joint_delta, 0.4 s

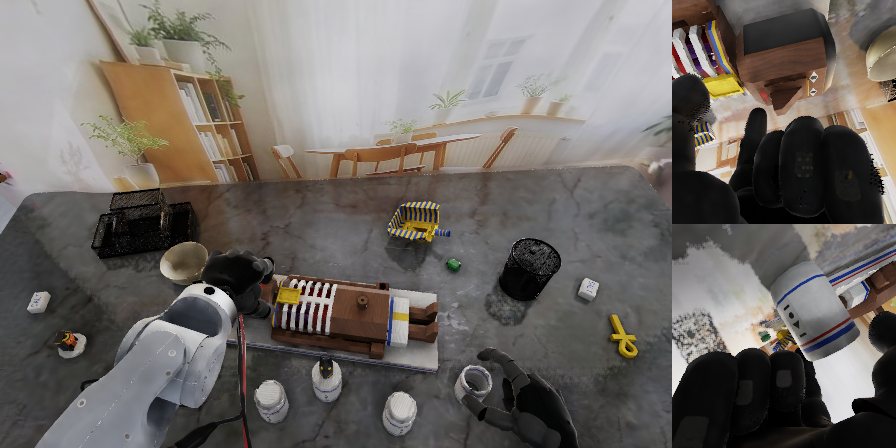R joints -50 -30 -33 -93 13 -3 -85, 324 -242 51, 47 82 -32, -87 50 0, 61, tips -37 -109 221, -19 -185 210, -6 -114 116, 1 -118 100, 4 -112 83. L joints 91 -65 -64 -111 81 15 -30, 453 115 118, 8 -41 -91, 98 18 0, 43, tips -26 141 199, -14 189 192, -14 134 98, -5 130 90, 3 129 80. Camera 93 -19 711, 66 1 -75, -1 -100 -2

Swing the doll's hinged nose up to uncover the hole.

R500500500500500500500503t500500500i500500500m500500500 L505506493508492494513499t500500500i500500500
